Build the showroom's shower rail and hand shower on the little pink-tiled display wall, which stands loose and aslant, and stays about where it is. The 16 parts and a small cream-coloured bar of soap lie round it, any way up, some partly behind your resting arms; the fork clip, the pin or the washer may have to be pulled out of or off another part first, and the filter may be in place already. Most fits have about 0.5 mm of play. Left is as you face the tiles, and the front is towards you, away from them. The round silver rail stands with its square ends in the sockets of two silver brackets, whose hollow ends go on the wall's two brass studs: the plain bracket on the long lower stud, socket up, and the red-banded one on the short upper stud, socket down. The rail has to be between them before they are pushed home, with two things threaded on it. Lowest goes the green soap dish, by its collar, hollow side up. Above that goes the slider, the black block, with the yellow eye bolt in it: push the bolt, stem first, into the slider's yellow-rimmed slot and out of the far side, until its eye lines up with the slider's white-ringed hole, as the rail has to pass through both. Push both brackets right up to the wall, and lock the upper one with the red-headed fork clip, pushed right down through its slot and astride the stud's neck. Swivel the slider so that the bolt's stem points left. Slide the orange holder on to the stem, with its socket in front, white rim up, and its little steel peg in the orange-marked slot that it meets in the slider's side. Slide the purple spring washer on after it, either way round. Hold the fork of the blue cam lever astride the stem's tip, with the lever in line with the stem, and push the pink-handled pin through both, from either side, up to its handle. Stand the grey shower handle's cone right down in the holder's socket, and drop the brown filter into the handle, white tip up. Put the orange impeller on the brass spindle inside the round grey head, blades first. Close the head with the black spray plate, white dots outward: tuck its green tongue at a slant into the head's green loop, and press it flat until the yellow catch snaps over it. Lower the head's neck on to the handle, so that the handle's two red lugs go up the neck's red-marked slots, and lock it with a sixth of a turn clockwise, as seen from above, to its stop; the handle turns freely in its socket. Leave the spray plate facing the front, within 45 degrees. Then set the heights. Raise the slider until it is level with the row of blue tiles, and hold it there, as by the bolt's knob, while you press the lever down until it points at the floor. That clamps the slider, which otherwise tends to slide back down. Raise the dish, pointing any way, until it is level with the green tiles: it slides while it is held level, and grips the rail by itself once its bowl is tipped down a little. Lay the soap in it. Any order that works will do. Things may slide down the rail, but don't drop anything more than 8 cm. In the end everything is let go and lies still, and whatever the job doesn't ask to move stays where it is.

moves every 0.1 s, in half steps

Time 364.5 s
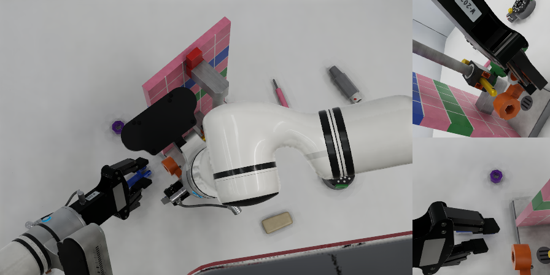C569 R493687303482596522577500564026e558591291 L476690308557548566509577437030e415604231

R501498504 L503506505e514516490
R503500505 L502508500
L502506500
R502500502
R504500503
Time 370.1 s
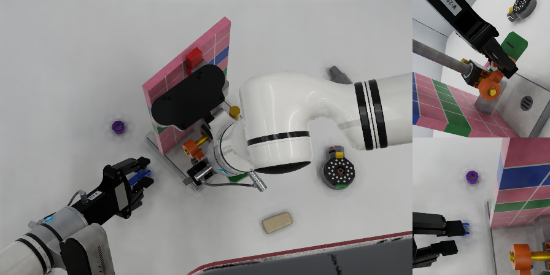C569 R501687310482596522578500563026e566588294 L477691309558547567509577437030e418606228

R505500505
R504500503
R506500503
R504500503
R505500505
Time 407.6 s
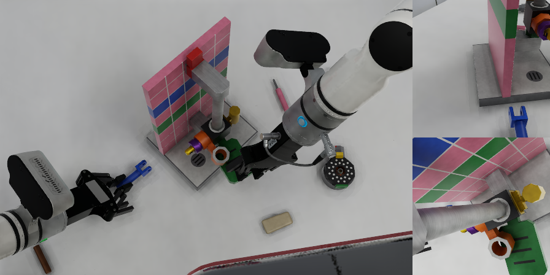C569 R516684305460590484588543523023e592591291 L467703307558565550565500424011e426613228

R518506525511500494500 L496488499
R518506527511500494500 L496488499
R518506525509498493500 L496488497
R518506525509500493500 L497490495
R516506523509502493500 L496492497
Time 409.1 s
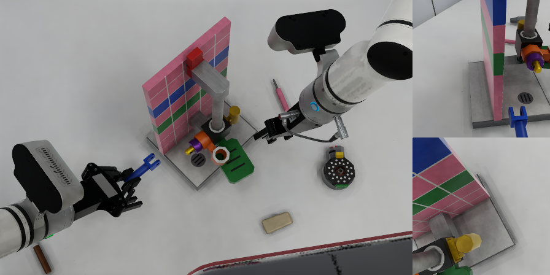C569 R529689323477597507593520530023e591587293 L472693306556566549565501424012e417607223

R516506525510500491500 L511490496499500504490
R514506525509500493500 L513490496
R512506522507498493500 L512488498
R513506520507498495500 L510488500499502504490
R506504511e499508496 L506492499
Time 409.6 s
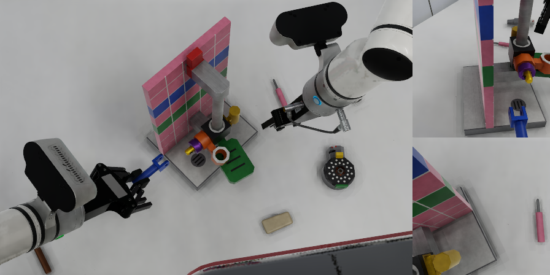C569 R533690329482597514594513532023e590587294 L476690306555568549566501425012e415604223

R509504510505500497500 L506492501e498498498
R509504510505500495500 L508494499e499500496
R511506510505500495500 L513492496
R507504509505500497500 L513492496502500502490
R506504511503500496500 L506492499
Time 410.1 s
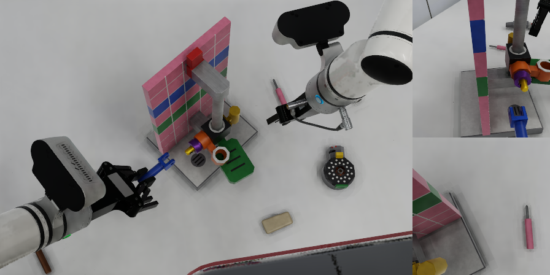C569 R536691332486597518594508532023e590587294 L478688305554568549566502425012e413603224

R505504509503500496500 L506492499
R505502509503500496500 L504494501
R505502507503498496500 L506496499500502502490
R505502507 L504496499
R503504505502500498500 L504494501
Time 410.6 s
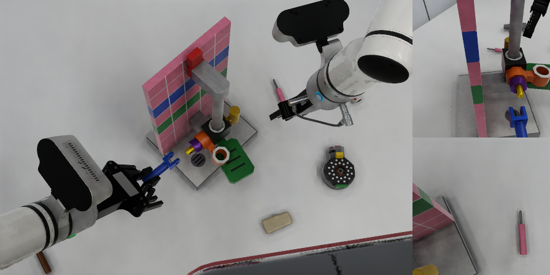C569 R537691334488597520594505532023e589587294 L480687305554569549566502425012e412601226

R503504505502500498500 L504496499
R502502502502498498500 L504496501
R501502504502500498500 L502498498500500502490
R501502504 L502498498
R502502502502500498500 L502496500
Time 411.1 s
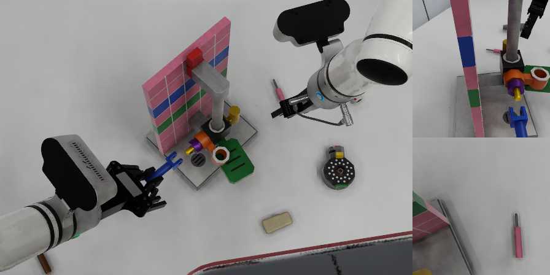C569 R538692335490597522595503532023e589587294 L481686305553569549566502425012e411600227

R502502502 L502496500
R500502502
R500502502500498498500 L502498498
R501502504
R502502502502500498500 L502498498502502502490
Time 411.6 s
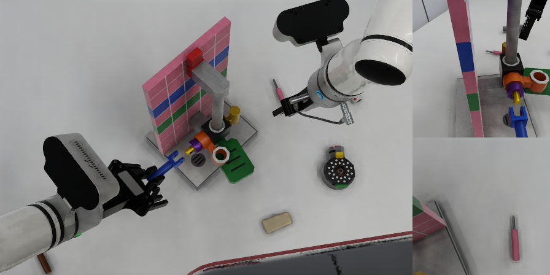C569 R539692336491597523595501532023e588587294 L482686305553569549566503425012e411600227

R502502502 L502498498
R500502500 L505498497
R502502502502498498500 L503498496e506508491
L502498498
L503500496
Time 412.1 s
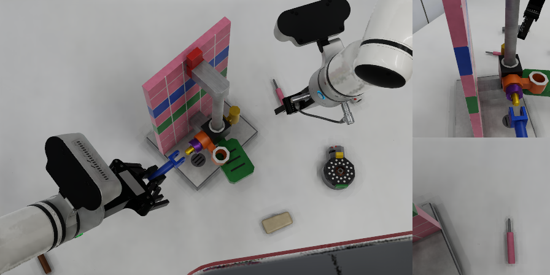C569 R540692337492596525595500533023e588588294 L482685305553569549566503425012e412601226

R496502497
R496502497
hold
hold
hold
R499510508
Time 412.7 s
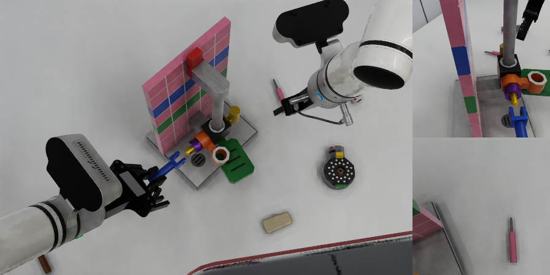C569 R539693337492597525594500533023e587588294 L482685305553569549565503424012e412601226

R495518515
R493522517
R489522514
R489522514
R490516512
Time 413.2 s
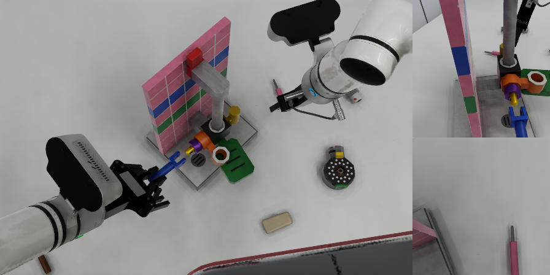C569 R538698341492597525594499533023e582591293 L482685305553569549565503424012e412601226

R492516509
R492516509
R495518507
R493514507
R495514505
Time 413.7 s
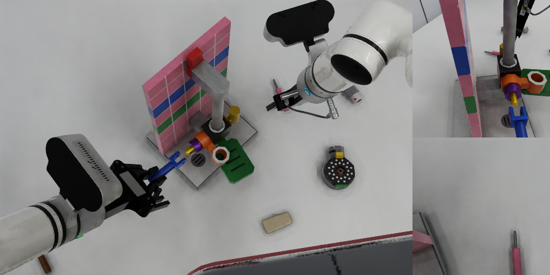C569 R538702344492597525594499533023e578594292 L482685305553569549565503424012e412601226

R493512505
R495512505
R493510503
R495508503
R496508501
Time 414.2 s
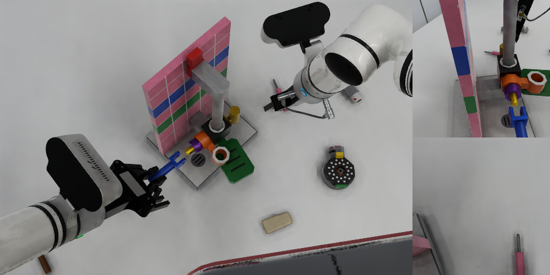C569 R537705345492597525594499533023e574596291 L482685305553569549565503424012e412601226

R498508502
R496508501
R496506501
R496504501
R498504502
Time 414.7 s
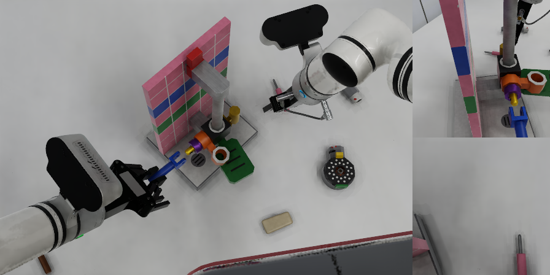C569 R537707345492597525594499533023e572597290 L482685305553569549565503424012e412601226

R498504502
R498506502
R496506501
R496504501
R496504501
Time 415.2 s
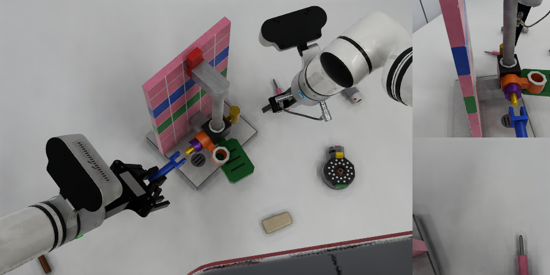C569 R537708345492597525594499533023e569598289 L482685305553569549565503424012e412601226

R498506502
R498506502
R496504501
R496502501
hold
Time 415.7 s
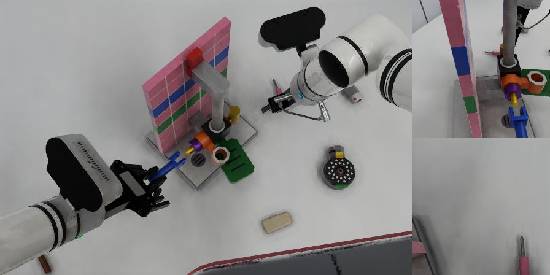C569 R536709346492597525594499533023e567598288 L482685305553569549565503424012e412601226

hold
hold
hold
R500502500500500500490
R500504500498500500490
R498504500498500500493
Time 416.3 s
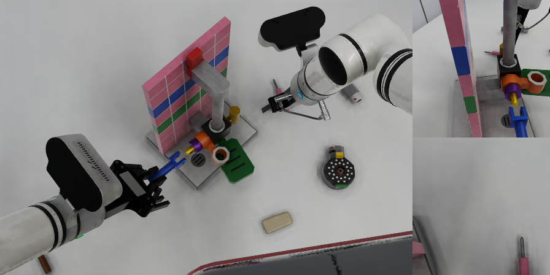C569 R536710346492597524594500533014e565598288 L482685305553569549565503424012e412601226

R496502497
hold
hold
R506502501
R504500503
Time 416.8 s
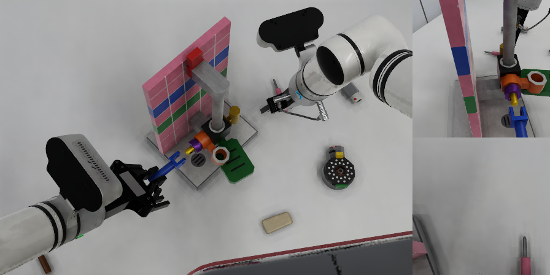C569 R536710346492597524594500533013e564598287 L482685305553569549565503424012e412601226

R502500500
R500500500
R500500500
hold
hold
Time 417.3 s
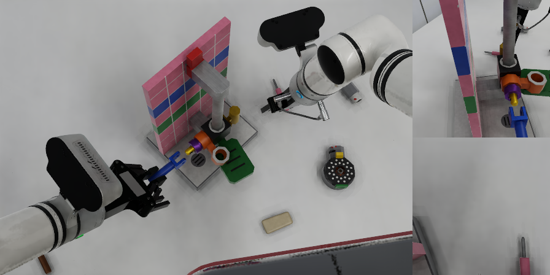C569 R536710346492597524594500533013e564598287 L482685305553569549565503424012e412601226

R498500500500500500487
R498500500500500500487
R500500500500500500491
R500500500500500500491
R500500500500500500491
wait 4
R500480500
R500460500
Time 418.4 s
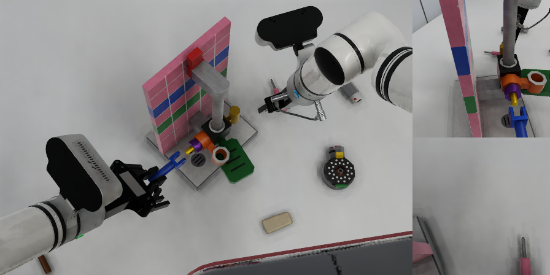C569 R535708345491597524595501532010e567597289 L482685305553569549565503424012e412601226

R510456504
R512460502
R504452478500494498491
R500442462500492500491
R500438441502488500491
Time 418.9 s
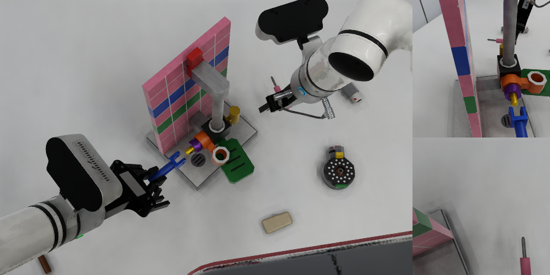C569 R534695339490597523593501536010e581590294 L482685305553569549565503424012e412601226

R500436429502486498491
R497458445502488498491
R499478471502494498491
R502488476
R498488473500496500491
